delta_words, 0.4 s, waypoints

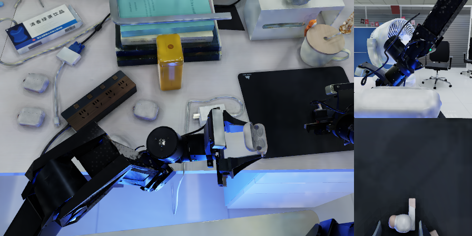R 389 670 343, -12 71 69, 99 1 16, 35. L 176 552 217, 97 -26 2, 1 -1 -100, 59. Camera 688, 2 90 44, 100 -3 0

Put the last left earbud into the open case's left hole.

R right 2 down 4 away 3 cw 1 close 18 L right 0 tipaway 0 close 40
